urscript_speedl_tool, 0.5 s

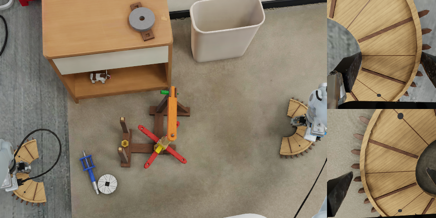R 572 1419 412, 14 99 -4, -95 15 27, 98. L -542 1372 228, -13 99 -4, -95 -14 -27, 74. Camera 1443, 0 94 34, 100 0 0

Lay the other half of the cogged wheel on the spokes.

speedl(in_tool([0.002, 0.002, 0.002, -0.01, 0.00, 0.00]), a=5) # right
rq_move(138) # right
speedl(in_tool([0.000, 0.000, 0.000, 0.00, 0.00, 0.00]), a=5) # left
rq_move(174) # left
